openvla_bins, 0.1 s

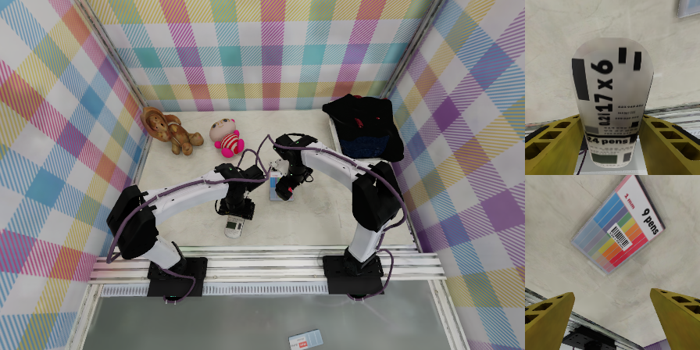R 116 45 847, 1 50 87, 65 -66 37, 92. L -89 140 788, -2 53 85, 98 18 -9, 60. Camera 849, -1 -50 -87

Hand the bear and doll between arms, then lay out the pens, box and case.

128 128 128 128 128 128 252 124 112 140 128 124 121 147
